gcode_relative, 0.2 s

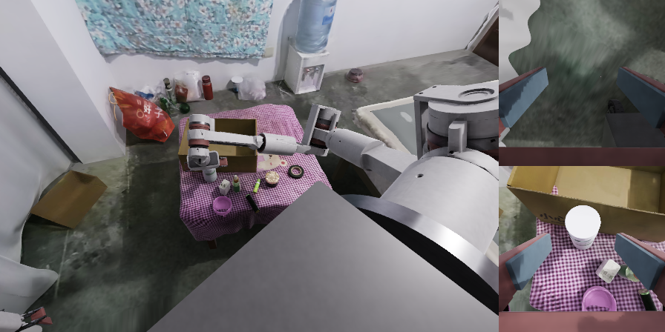R 582 -277 115, 47 -28 -84, -52 -85 -1, 74. L 536 386 -43, 2 -2 -100, -1 -100 2, 78. Base. Head -42 51. Camera 99 -38 781, 46 -41 -79, -67 -74 0

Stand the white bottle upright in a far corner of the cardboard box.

T1 G91 G1 X4.7 Y-7.4 Z-8.5 A-0.6 B-0.1 C-0.1 S72.6
